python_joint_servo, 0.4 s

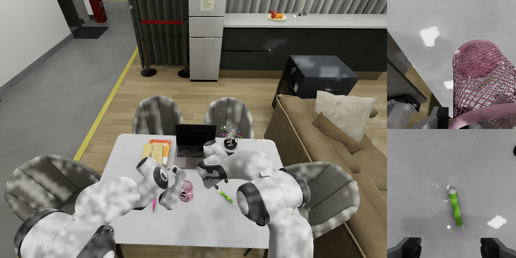R joints 9 30 8 -111 -15 115 39, 511 -168 113, -35 -27 -90, 55 -83 4, 57. L joints -3 -3 -19 -144 -57 131 -9, 394 46 215, -15 -62 -77, 97 -25 1, 8. Camera -44 -16 1135, 70 1 -71, 1 -100 0
right.servo_j([0.151, 0.516, 0.147, -1.946, -0.257, 2.009, 0.676])
right.gripper.move(0.057)
left.servo_j([-0.058, -0.045, -0.330, -2.505, -0.997, 2.283, -0.163])
left.gripper.move(0.008)

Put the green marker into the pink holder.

right.servo_j([0.181, 0.691, 0.140, -1.786, -0.328, 1.932, 0.603])
right.gripper.move(0.054)
left.servo_j([-0.042, -0.093, -0.315, -2.521, -0.932, 2.232, -0.193])
left.gripper.move(0.000)
